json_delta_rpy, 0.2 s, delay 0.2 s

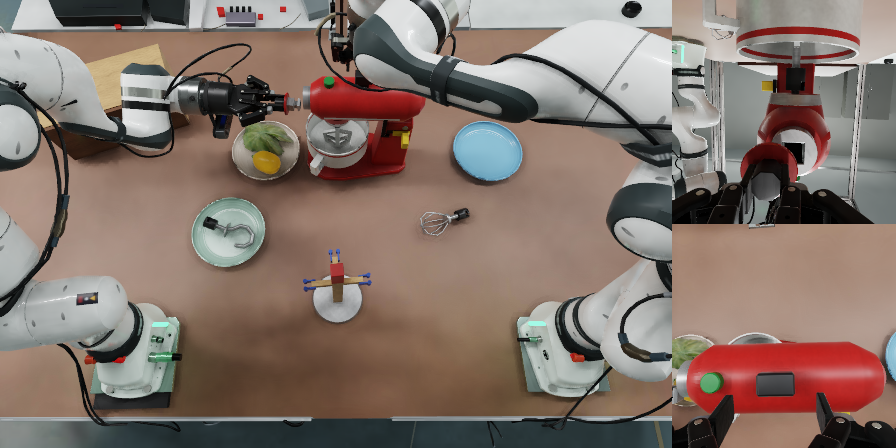R 501 -38 390, 25 -1 -97, -4 -100 0, 72. L 501 158 273, -9 -100 0, 100 -9 -1, 25. Camera -106 22 1058, 36 1 -93, 0 -100 -1

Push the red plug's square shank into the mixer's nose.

{"left": {"position": {"x": -0.2, "y": 0.3, "z": 0.2}, "rotation": {"roll": 0.0, "pitch": 0.1, "yaw": -0.2}, "grip": 0.00}}
